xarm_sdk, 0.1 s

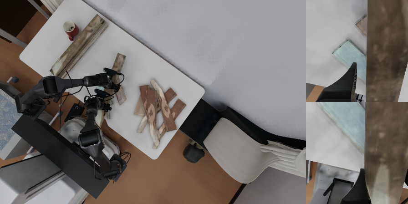R 233 -15 104, -1 -1 -100, 30 -95 0, 62. L 363 24 110, -1 1 -100, 29 -96 -1, 89. Camera 356 -325 1443, 7 5 -100, 59 -81 0
right.set_servo_cartesian([233.1, -15.3, 103.7, 179.7, 0.5, 17.4])
right.set_gripper_position(530)
left.set_servo_cartesian([362.6, 23.6, 109.7, -179.5, 0.5, 17.0])
left.set_gripper_position(761)

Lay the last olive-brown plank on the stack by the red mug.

right.set_servo_cartesian([233.3, -15.3, 103.9, 179.7, 0.5, 17.4])
right.set_gripper_position(181)
left.set_servo_cartesian([360.5, 22.7, 104.6, -179.7, 0.5, 16.8])
left.set_gripper_position(771)
